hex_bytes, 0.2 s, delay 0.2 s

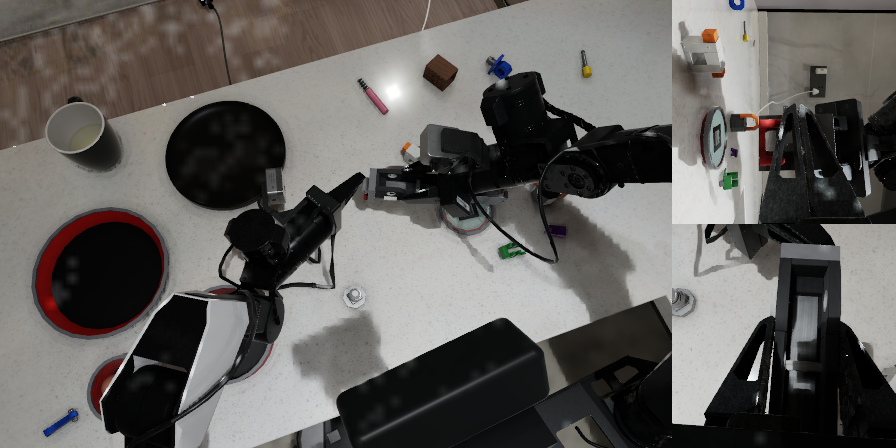R 103 595 258, -78 63 7, 10 1 99, 34. L 33 611 274, 69 0 72, -1 -100 0, 0. Camera 718, 0 95 32, 100 0 0

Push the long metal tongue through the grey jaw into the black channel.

800800800800800800FFF7D480F83480080C7FEFFF
